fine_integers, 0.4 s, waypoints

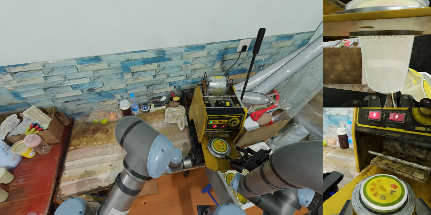R 307 -403 234, 73 55 -40, 60 -80 0, 88. L 357 -365 90, 27 -96 -1, -96 -27 0, 20. Camera -67 -60 988, 67 4 -74, 4 -100 -2
30688,-40305,23421,-22539,-7436,-14727,8759,35740,-36504,8966,14183,-10655,14035,2029

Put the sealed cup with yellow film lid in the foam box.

33989,-38071,21031,-22515,-7441,-14729,8760,35481,-36537,12615,14135,-10661,14070,1996
